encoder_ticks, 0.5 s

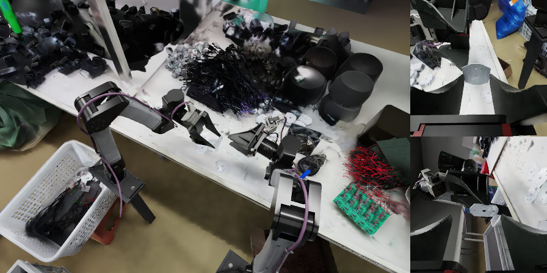R joints 20 113 54 61 -70 75, 317 -11 187, 0 100 2, 29 2 -96, 87. L joints -19 97 36 58 71 15, 288 43 168, 0 -100 -1, -98 1 -22, 44. Camera -92 -187 908, 43 31 -85, 59 -81 0
2277,3333,2659,2747,1255,2899,87,1829,3147,2460,2706,2856,2221,44

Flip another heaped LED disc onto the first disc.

2289,3347,2636,2752,1265,2904,87,1839,3148,2482,2709,2860,2214,33
